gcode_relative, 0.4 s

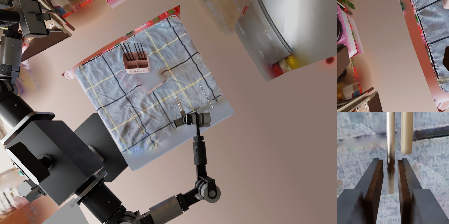R 554 -297 14, 0 0 -100, 92 -39 0, 11. L 431 459 416, 49 -6 -87, -52 -82 -24, 74. Camera 483 -229 1387, 2 3 -100, 71 -70 0

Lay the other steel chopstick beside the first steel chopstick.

T1 G91 G1 X0.0 Y-1.0 Z0.2 A0.0 B0.0 C0.0 S11.5
